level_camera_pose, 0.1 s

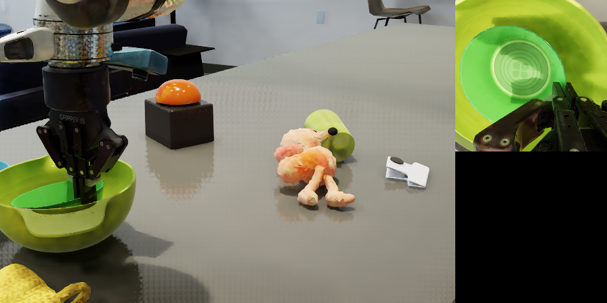R -177 297 682, 0 100 -2, 85 -1 -53, 7. Camera 374, 0 33 94, 100 0 0
R456574420500600498585499447007

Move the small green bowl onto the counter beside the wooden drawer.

R459560421483598510583520449000
